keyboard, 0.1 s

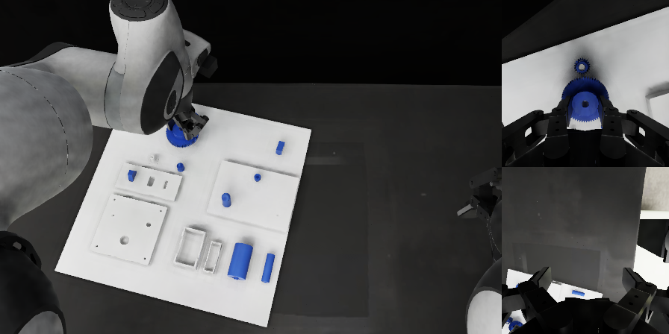R 249 506 103, 0 100 3, 1 3 -100, 85. L -132 765 395, 1 100 0, 85 -1 -53, 31. Camera 822, 0 93 38, 100 0 0

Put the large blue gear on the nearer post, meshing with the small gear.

L> x31
